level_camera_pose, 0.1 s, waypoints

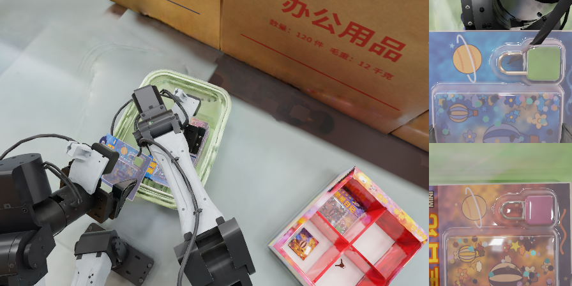R -80 691 277, 16 91 38, 93 -1 -36, 82. L -192 538 124, 39 71 59, 86 -6 -50, 68. Camera 783, 0 94 34, 100 0 0
R480673319516591538593499464082 L452635281539571559586494450068

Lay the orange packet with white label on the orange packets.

R480675319515592537593499464083 L452635281539571558586494450056
